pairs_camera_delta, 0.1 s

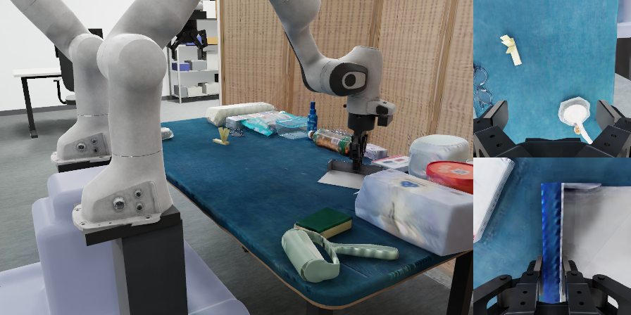R 356 18 1178, 1 95 31, -50 27 -83, 16. L -174 -352 1418, 1 95 30, -89 15 -44, 85. Camera 411, -1 -95 -30

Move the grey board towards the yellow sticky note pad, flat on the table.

R: position x=-1 y=-26 z=-8 grip=-16
